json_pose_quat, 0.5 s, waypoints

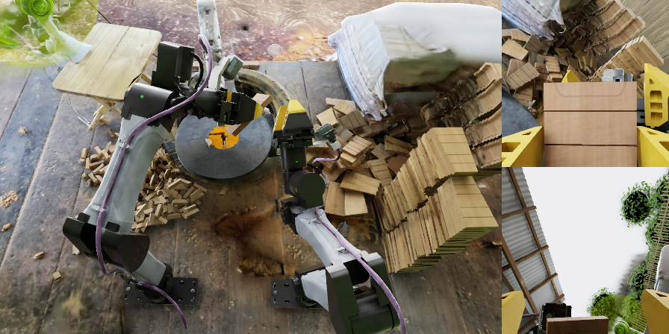R 335 -117 403, 82 13 56, 55 10 -83, 84. L 321 -31 416, 22 -90 -38, -67 -42 61, 60. Camera -121 -29 928, 50 -1 -87, 2 -100 2
{"right": {"position": [0.335, -0.117, 0.403], "rotation": [0.675, -0.353, 0.308, -0.569], "gripper": 0.084}, "left": {"position": [0.321, -0.031, 0.416], "rotation": [0.477, 0.791, -0.248, 0.292], "gripper": 0.060}}

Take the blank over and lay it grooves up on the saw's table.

{"right": {"position": [0.329, -0.127, 0.407], "rotation": [0.673, -0.330, 0.308, -0.587], "gripper": 0.085}, "left": {"position": [0.305, -0.008, 0.346], "rotation": [0.275, 0.838, -0.349, 0.317], "gripper": 0.019}}
